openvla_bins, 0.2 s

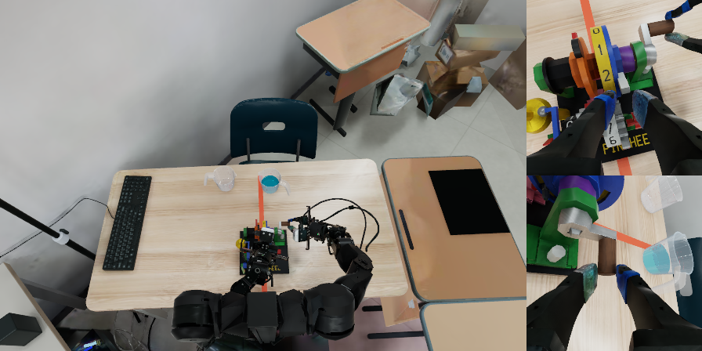R 100 185 1219, -78 -11 62, -1 -98 -18, 17. L 17 242 1148, 16 -26 95, 98 18 -12, 16. Camera 1242, -2 -50 -87

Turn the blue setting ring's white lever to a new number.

128 128 128 128 128 128 9 127 128 124 126 127 128 67
